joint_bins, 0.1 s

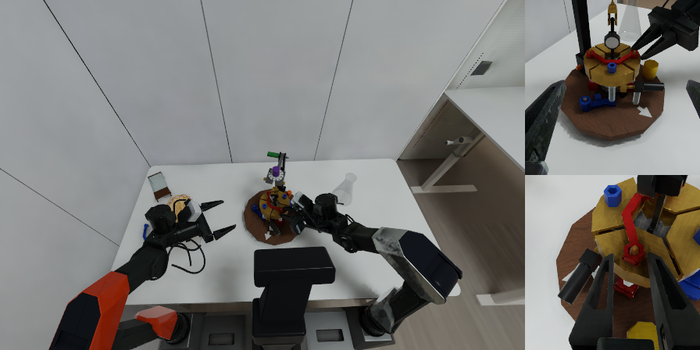R joints 37 95 -43 -27 17 -8, 306 -50 128, 51 75 -43, 82 -57 -2, 25. L joints -16 75 -35 -28 -46 11, 260 137 215, 45 -88 -16, -89 -45 1, 91. Camera -75 21 831, 62 0 -79, -3 -100 -2

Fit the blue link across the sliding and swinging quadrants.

127 126 129 129 128 129 71 128 128 128 128 128 128 255
